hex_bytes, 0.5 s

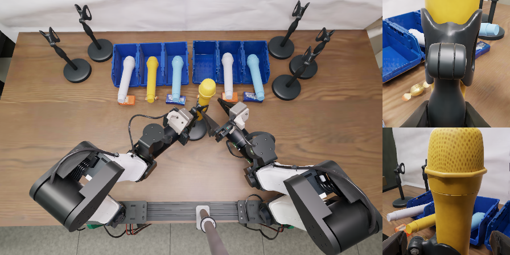R 58 587 245, -64 -7 76, 76 10 64, 66. L 0 666 249, 69 23 68, 70 0 -71, 25. Camera 791, -1 95 30, 100 1 0

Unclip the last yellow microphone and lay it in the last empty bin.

8027FB8048008008004BA80C803804800800800FFF
